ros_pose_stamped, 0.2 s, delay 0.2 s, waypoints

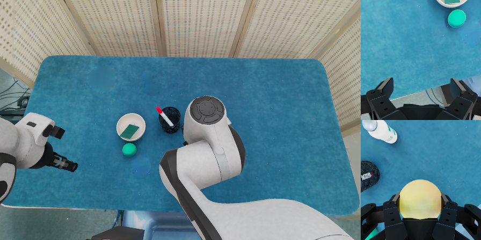R 419 -15 166, 0 1 -100, -71 -71 -1, 52. L 300 384 236, 0 0 -100, -21 -98 0, 85. Camera 244 6 876, 35 6 -93, 14 -99 -1
right_pose: {position: {x: 0.4187, y: -0.0154, z: 0.1664}, orientation: {x: -0.924, y: 0.383, z: 0.001, w: 0.005}}
right_gripper: {position: 0.0522}
left_pose: {position: {x: 0.3001, y: 0.3841, z: 0.2364}, orientation: {x: 0.994, y: -0.105, z: 0.001, w: 0.000}}
left_gripper: {position: 0.0849}

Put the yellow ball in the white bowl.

right_pose: {position: {x: 0.4452, y: 0.0428, z: 0.1579}, orientation: {x: -0.912, y: 0.410, z: 0.000, w: -0.001}}
right_gripper: {position: 0.0120}
left_pose: {position: {x: 0.3003, y: 0.3840, z: 0.2373}, orientation: {x: 0.994, y: -0.106, z: 0.002, w: -0.002}}
left_gripper: {position: 0.0850}
